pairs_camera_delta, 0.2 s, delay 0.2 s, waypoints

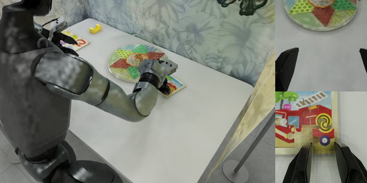R 104 -3 808, 44 38 82, 60 55 -58, 28. L -242 -167 822, 79 29 55, 25 67 -70, 81. Camera 579, 0 -72 -70

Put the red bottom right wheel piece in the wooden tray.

R: position x=-1 y=-9 z=+7 rotation rx=+0.5 ry=-0.2 rz=-1.1 grip=-5 | L: position x=+0 y=+0 z=+0 rotation rx=+0.0 ry=+0.3 rz=+0.5 grip=+1
